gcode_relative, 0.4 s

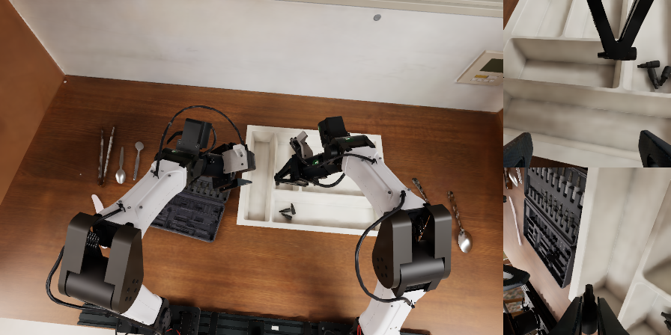R 373 -23 122, -8 75 -66, 17 -64 -75, 11. L 380 71 141, 26 -72 -64, -97 -21 -16, 68. Camera 58 35 845, 43 3 -90, 10 -99 2

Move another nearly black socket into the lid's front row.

T1 G91 G1 X2.2 Y9.4 Z0.9 A2.8 B1.0 C1.0 S4.7
T2 G91 G1 X0.6 Y-13.3 Z1.6 A-2.7 B-0.4 C0.8 S68.5
